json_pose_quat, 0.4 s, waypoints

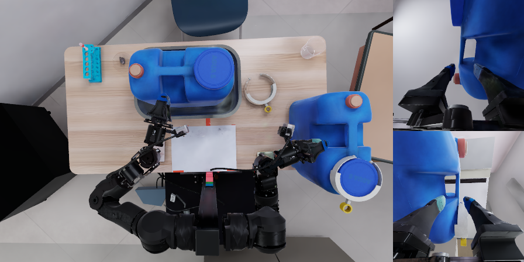R 237 -359 372, 34 -94 -5, -4 -6 100, 39. L 395 130 403, 96 -27 -5, -5 0 -100, 39. Camera 304 0 1214, -2 5 -100, -3 -100 -4
{"right": {"position": [0.237, -0.359, 0.372], "rotation": [0.676, 0.716, 0.104, 0.136], "gripper": 0.039}, "left": {"position": [0.395, 0.130, 0.403], "rotation": [0.414, -0.443, 0.573, -0.551], "gripper": 0.039}}

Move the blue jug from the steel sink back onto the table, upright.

{"right": {"position": [0.231, -0.366, 0.373], "rotation": [0.682, 0.716, 0.102, 0.111], "gripper": 0.038}, "left": {"gripper": 0.038}}
